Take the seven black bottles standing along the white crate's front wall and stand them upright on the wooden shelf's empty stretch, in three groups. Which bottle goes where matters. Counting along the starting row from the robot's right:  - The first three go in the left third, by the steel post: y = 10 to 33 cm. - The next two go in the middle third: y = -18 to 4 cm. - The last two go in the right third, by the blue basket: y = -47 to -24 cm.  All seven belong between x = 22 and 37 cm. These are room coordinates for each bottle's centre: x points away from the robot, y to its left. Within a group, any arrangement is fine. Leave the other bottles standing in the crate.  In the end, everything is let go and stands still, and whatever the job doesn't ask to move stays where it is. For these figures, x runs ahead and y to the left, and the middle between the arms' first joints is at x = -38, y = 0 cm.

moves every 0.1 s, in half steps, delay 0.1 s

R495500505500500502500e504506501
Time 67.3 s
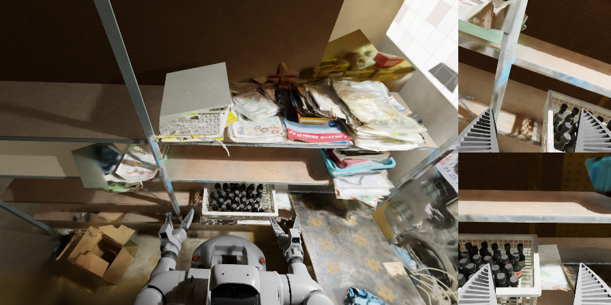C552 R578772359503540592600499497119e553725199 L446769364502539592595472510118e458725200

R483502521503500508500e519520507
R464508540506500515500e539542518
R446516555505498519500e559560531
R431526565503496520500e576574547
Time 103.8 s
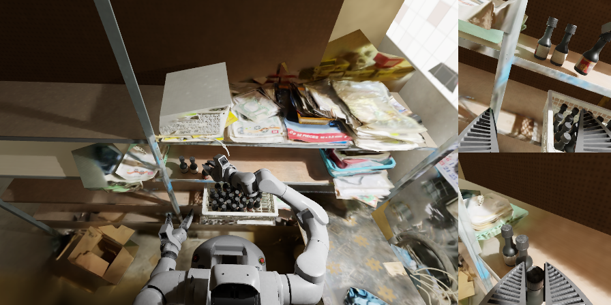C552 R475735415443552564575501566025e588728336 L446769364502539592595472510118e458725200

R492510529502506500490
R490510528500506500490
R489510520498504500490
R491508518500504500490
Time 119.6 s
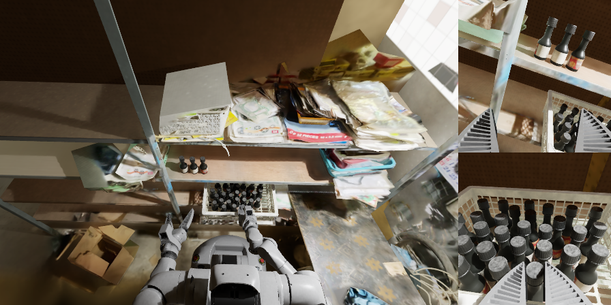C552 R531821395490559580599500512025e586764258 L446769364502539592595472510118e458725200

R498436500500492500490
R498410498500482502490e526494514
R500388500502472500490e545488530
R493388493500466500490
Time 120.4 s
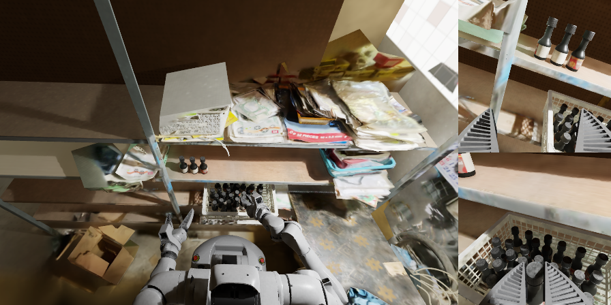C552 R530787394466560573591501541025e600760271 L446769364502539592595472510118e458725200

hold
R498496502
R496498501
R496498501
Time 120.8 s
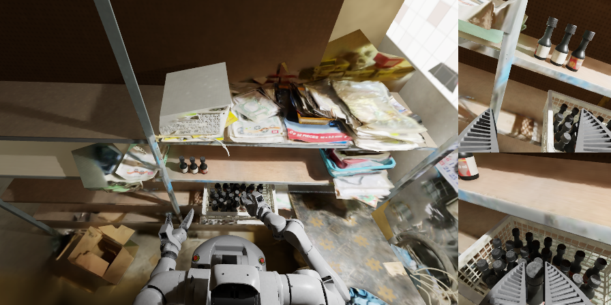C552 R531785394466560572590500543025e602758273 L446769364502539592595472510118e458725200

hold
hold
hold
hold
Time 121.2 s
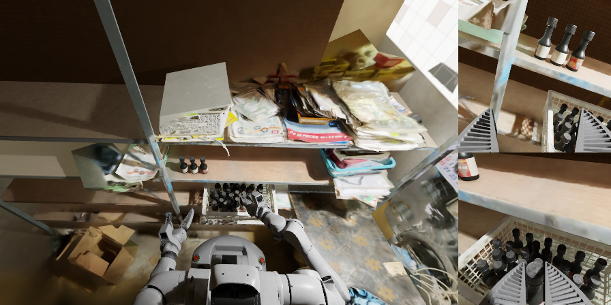C552 R530785394466560573590500543025e603758274 L446769364502539592595472510118e458725200

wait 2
R500470498500494500490
R499440496502490500490
R506406497504482499490e553458557
R503390493504478499490e575436569
R509380507506478497490
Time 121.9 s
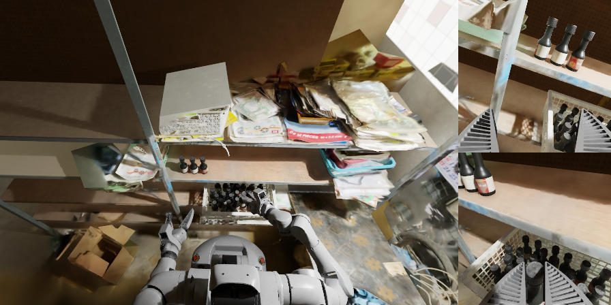C552 R529769392456559568585503553025e609752283 L446769364502539592595472510118e458725200

R506380511506478499490
R504382524508482499490e558410574
R499384531506486499490e560398572
R495394557506496499490
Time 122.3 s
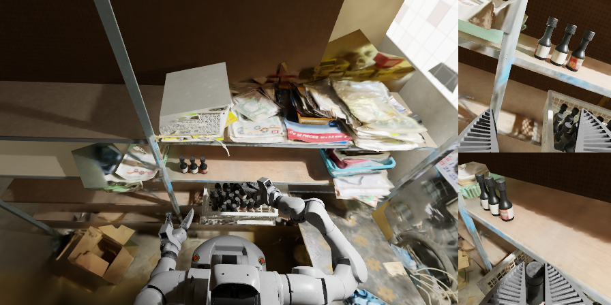C552 R527750394447557563577503563025e618740296 L446769364502539592595472510118e458725200

R490402580508502501490
R487432587508508501490e496446569
R486466581506510501490e492464552
R493480574506512501490
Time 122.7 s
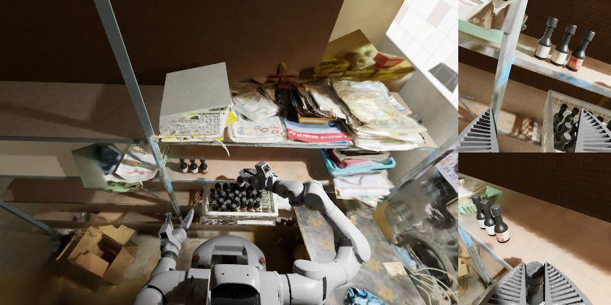C552 R524738407447556564578502563025e619728311 L446769364502539592595472510118e458725200

R495484545504508499490
R491496532
R491504534502502500490e494492515
R493510531500504500490e496492513
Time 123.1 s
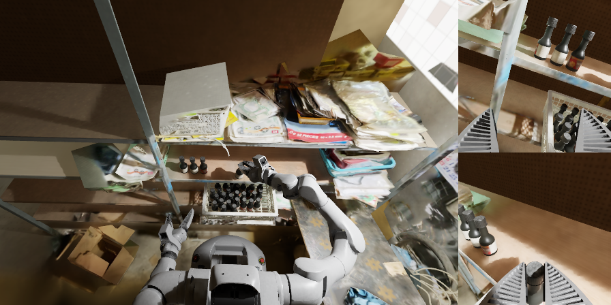C552 R522737416450555567581501559025e616726317 L446769364502539592595472510118e458725200

R496498529
R498500527
R497502521
R496502513502502500490
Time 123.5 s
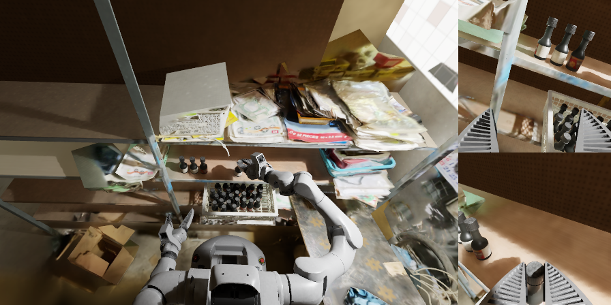C552 R521738421452555568582501557025e615726319 L446769364502539592595472510118e458725200

R498502510
R498502512e503492504
R498502512e505488503
R503498510
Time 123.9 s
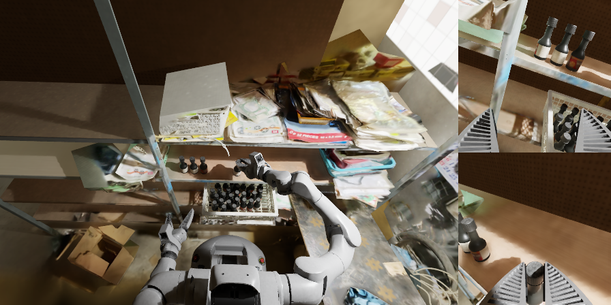C552 R520739423452554569582501557025e614726320 L446769364502539592595472510118e458725200

R505502505
R502504502500500500520
R502504500500500500520
R500504500500500500514
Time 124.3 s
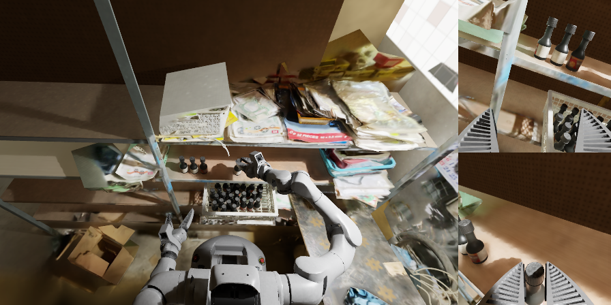C552 R520739424452554569583501556035e614725320 L446769364502539592595472510118e458725200

R502504500
hold
hold
hold
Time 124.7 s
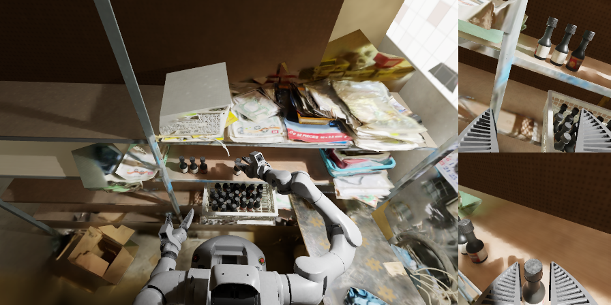C552 R520740424452554569583501556042e615725319 L446769364502539592595472510118e458725200

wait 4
R516498475500496500500
R533496450500492500500
R529502463
R523526462
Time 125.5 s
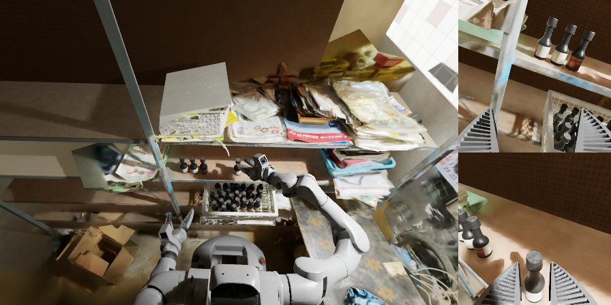C552 R525739418450554568581500559042e621724313 L446769364502539592595472510118e458725200

R519536451498496500500
R521544450
R519556455
R515562455
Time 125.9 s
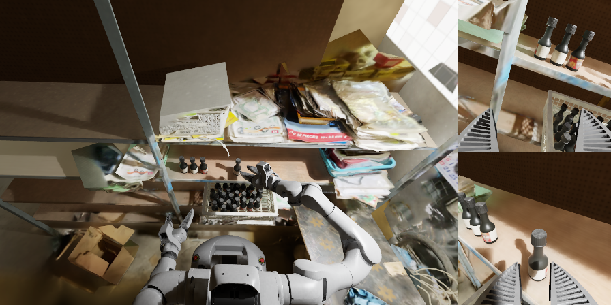C552 R527744411449554567580500561042e626723303 L446769364502539592595472510118e458725200

R511564456
R508566460498502500492e505530439
R506570461498504500492e495542440
R499580452494502501495
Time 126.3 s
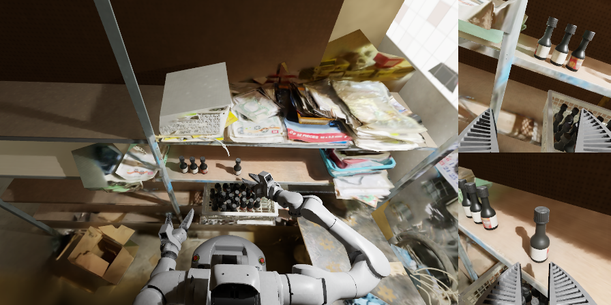C552 R530754404450553568580499560037e630724291 L446769364502539592595472510118e458725200

R496574462
R495574470e488540449
R492570471e481546454
R486572474496504503500
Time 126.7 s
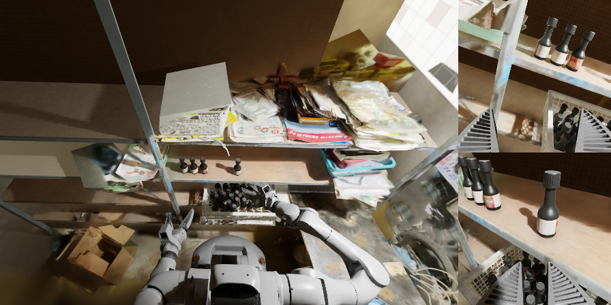C552 R530768398451553569581499559034e629731282 L446769364502539592595472510118e458725200

R483574480498506502500
R482564487498506502500
R483562493498512502500
R481566495500520502500
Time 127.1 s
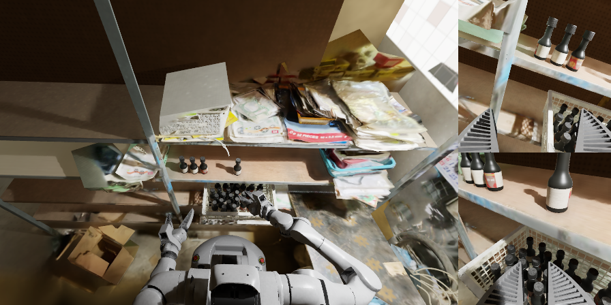C552 R527782394453554570583500556034e624739276 L446769364502539592595472510118e458725200

R479560493500520502500
R477558493498522502500
R481560495498524502500
R479556493496522503500
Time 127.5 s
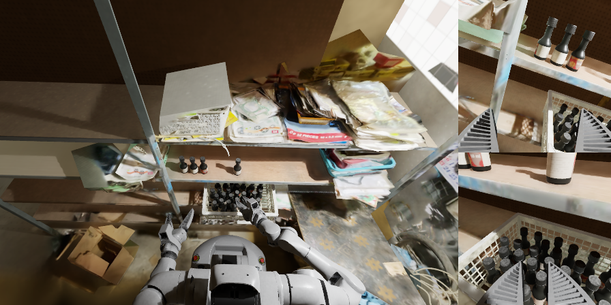C552 R523795393464554576590499543034e614750271 L446769364502539592595472510118e458725200

R487534496498514502500
R490526498496512501500
R491530497496512499500
R487530496496510499500
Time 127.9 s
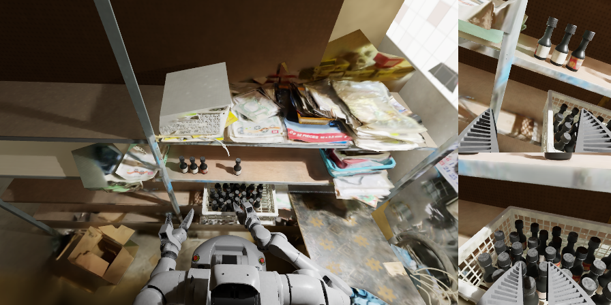C552 R520803391472556578594501533034e604757268 L446769364502539592595472510118e458725200

R492524499496508499500e456524491
R494520499496508499500e458520488
R495518497496506499500
R495516497
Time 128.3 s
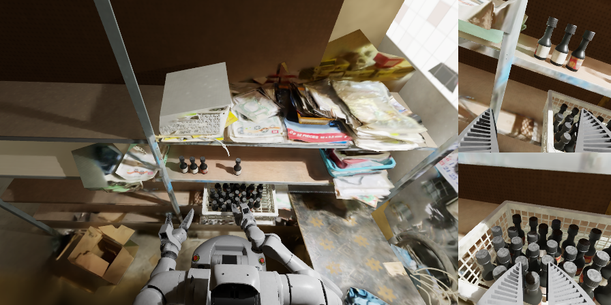C552 R519807391476557578596501528034e598761266 L446769364502539592595472510118e458725200

R497516496498504498500
R498514498e468512487
R496512499498504500500e465514483
R495516495496504501500
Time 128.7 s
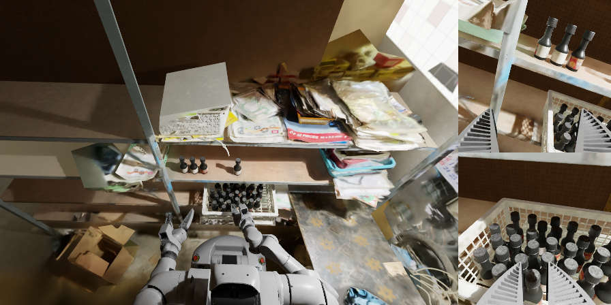C552 R519809391479558579597500526034e594762265 L446769364502539592595472510118e458725200

R497510496
R502504500
R502504498
R502504498
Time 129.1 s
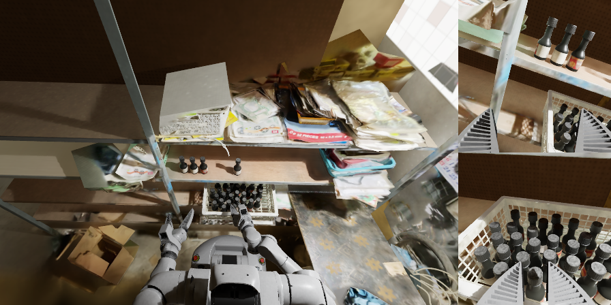C552 R518810391479559578597501525034e591763264 L446769364502539592595472510118e458725200

hold
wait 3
R497518507
R494536515
R491536524
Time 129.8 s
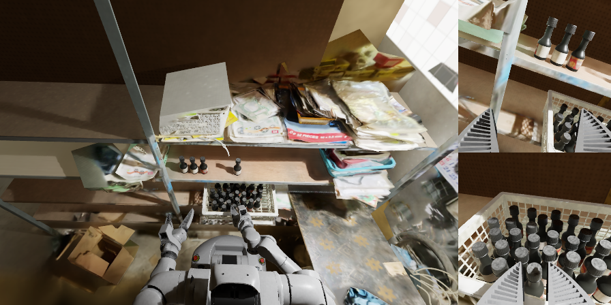C552 R518814391480560578597500525034e591764264 L446769364502539592595472510118e458725200

R494532525
R493522521e481506505
R495514517e482506503
R496506511
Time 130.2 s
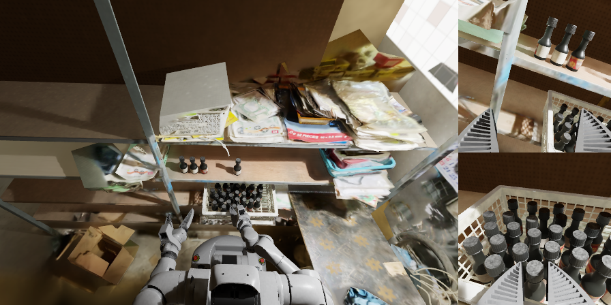C552 R517820394480560578597500525034e588764265 L446769364502539592595472510118e458725200

R499504508
R501502506500500500482
R501500504500500500482
R500500502500500500489
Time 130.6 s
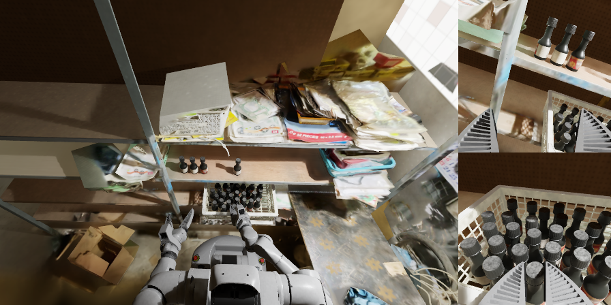C552 R517821396480559578597501524026e587765265 L446769364502539592595472510118e458725200

R500500502500500500491
R500498502500500500491
R500498502500500500491
R500486500
R502472500
R504434501500492500490
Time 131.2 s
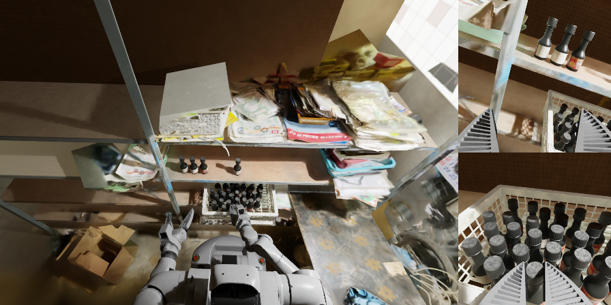C552 R516820395480560578597500525025e588765266 L446769364502539592595472510118e458725200

R502408500500482500490
R502386502502472500490
R500380498502464500490
R502384502504464499490
